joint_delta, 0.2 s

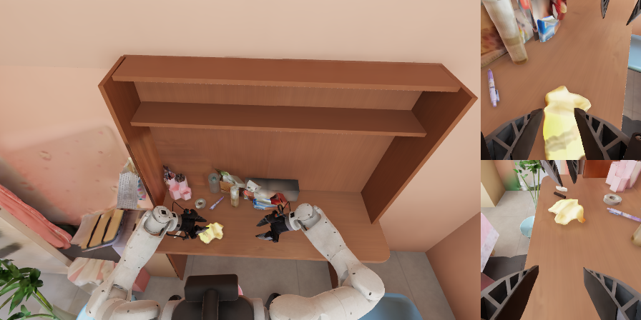R joints -42 -26 31 -88 38 7 63, 423 -165 104, 7 78 -62, 100 -10 0, 49. L joints 63 -49 -63 -96 -10 38 -60, 461 90 96, 26 -70 -67, -94 -35 0, 36. Camera -119 -59 1170, 68 -2 -73, -2 -100 1

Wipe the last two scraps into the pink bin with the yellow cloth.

R501500501501501499500501 L514489502487509526532499
